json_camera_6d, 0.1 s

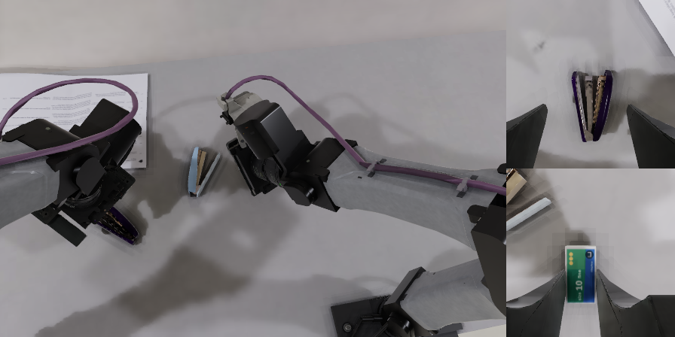R 0 5 750, -39 -15 91, 82 -51 27, 27. L -254 70 679, -36 20 91, 57 -73 39, 78. Camera 715, 8 -40 -91
{"right": {"position": [0.000, 0.005, 0.750], "rotation": [-0.421, -0.849, -0.320, 0.819, -0.507, 0.269], "gripper": 0.027}, "left": {"position": [-0.254, 0.070, 0.679], "rotation": [-0.740, -0.655, -0.152, 0.566, -0.729, 0.386], "gripper": 0.078}}

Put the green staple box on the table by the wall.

{"right": {"position": [-0.018, -0.049, 0.715], "rotation": [-0.445, -0.794, -0.414, 0.749, -0.583, 0.314], "gripper": 0.000}, "left": {"position": [-0.254, 0.070, 0.679], "rotation": [-0.741, -0.655, -0.150, 0.566, -0.728, 0.386], "gripper": 0.078}}
